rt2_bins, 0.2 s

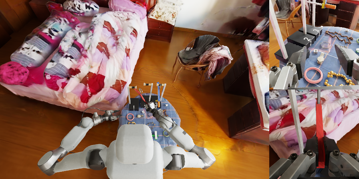R 507 -71 289, 80 53 -29, 55 -83 -1, 10. L 401 147 249, 44 -84 -33, -87 -49 8, 46. Camera -100 -13 1442, 53 2 -84, 2 -100 -1

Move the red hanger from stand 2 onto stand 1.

0 115 124 127 127 128 157 255 128 128 128 128 128 128 139
